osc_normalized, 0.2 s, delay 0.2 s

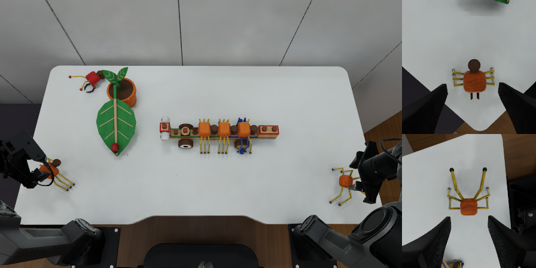R 156 -448 135, 1 1 -100, -96 28 -1, 58. L 206 463 125, 18 -18 -97, -73 -69 -1, 76. Camera -1 -1 854, 38 -1 -93, -2 -100 1

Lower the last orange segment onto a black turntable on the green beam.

[0.000, 0.000, 0.000, 0.000, 0.000, 0.000, -0.18, -0.003, 0.006, -0.003, 0.000, 0.000, 0.000, -0.54]
